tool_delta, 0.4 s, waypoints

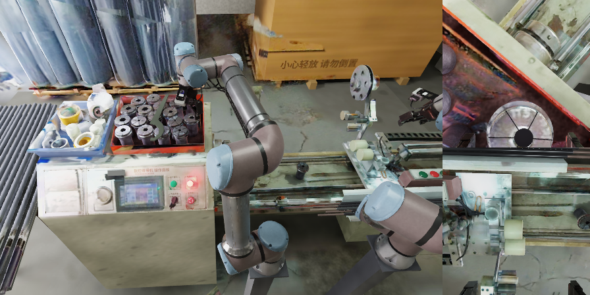R 800 705 838, -2 88 48, -100 1 -6, 87. L -137 732 924, -1 100 -1, 67 0 -74, 87. Camera 1288, 0 71 70, 100 0 0

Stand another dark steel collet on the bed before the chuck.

L501501537500500500501
